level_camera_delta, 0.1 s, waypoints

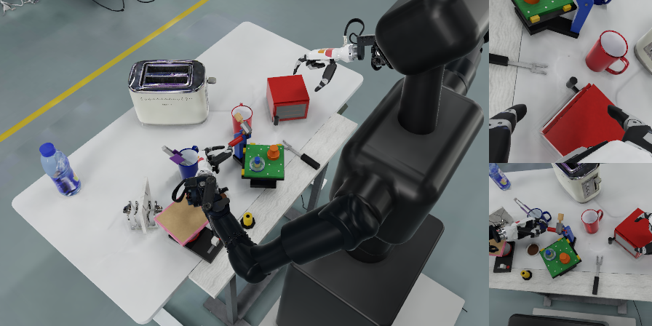R 197 935 1025, -55 74 -38, -76 -26 60, 81, tips -15 81 203, -18 183 213, -23 117 143, -43 121 142, -62 127 142. L -61 1000 788, 73 4 68, -61 49 62, 31, tips 1 120 183, 6 177 185, 14 135 130, 34 139 128, 53 146 128. Camera 1135, 0 81 59, 100 0 0

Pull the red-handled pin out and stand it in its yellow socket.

R500500500500499500504t500500500i500500500 L503501504499500501507t500500500i500500500l500500500
